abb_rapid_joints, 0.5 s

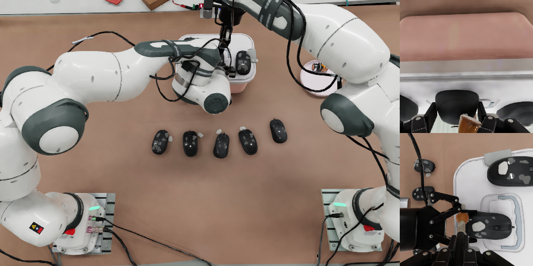R joints 42 48 -13 -49 28 88 -54, 551 -31 276, -28 21 -94, 95 -6 -30, 14. L joints -31 35 -24 -101 90 135 66, 545 -19 178, 77 -6 -64, 8 100 -1, 60. Camera -37 31 1053, 32 2 -95, -1 -100 -3
T_ROB_R: MoveAbsJ [41.7,47.9,-13.0,-48.7,28.1,88.3,-54.2], vmax, fine, tool0;
T_ROB_R: g_MoveTo 13.8;
T_ROB_L: MoveAbsJ [-30.9,34.7,-24.3,-100.9,90.5,135.1,65.9], vmax, fine, tool0;
T_ROB_L: g_MoveTo 60.1;

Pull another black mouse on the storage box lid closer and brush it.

T_ROB_R: MoveAbsJ [42.1,47.8,-13.9,-48.9,26.8,91.2,-55.2], vmax, fine, tool0;
T_ROB_R: g_MoveTo 0.2;
T_ROB_L: MoveAbsJ [-30.4,34.5,-24.7,-101.6,90.0,134.9,66.0], vmax, fine, tool0;
T_ROB_L: g_MoveTo 20.7;
